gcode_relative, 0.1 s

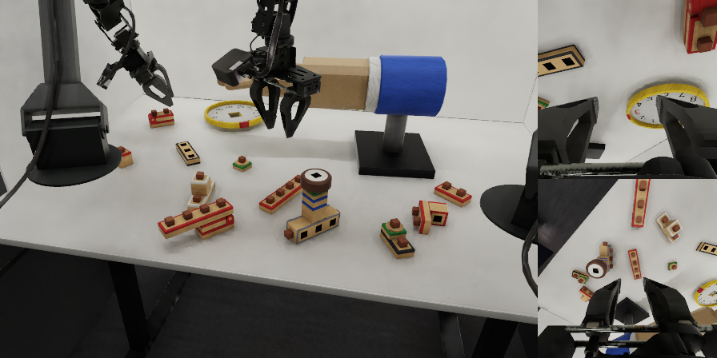R 215 46 181, 2 -1 -100, 62 78 0, 41. L 476 372 111, 18 -47 -87, 93 36 0, 55. Camera -451 -73 476, 84 17 -52, 20 -98 0

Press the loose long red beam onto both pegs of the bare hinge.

T1 G91 G1 X1.3 Y1.6 Z-23.5 A0.0 B0.0 C3.0 S41.2
T2 G91 G1 X10.3 Y12.7 Z-8.9 A-0.1 B0.2 C3.0 S56.2
